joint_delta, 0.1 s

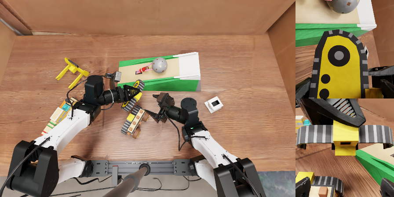R joints 16 73 18 32 -43 -15, 271 -49 145, 46 84 -27, 88 -48 -1, 71. L joints -17 85 41 10 44 -40, 326 28 157, 36 -85 -39, -24 -49 84, 71. Camera 53 -33 850, 33 0 -95, -1 -100 0

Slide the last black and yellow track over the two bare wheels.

R499499502500499500501 L492509509497509499458
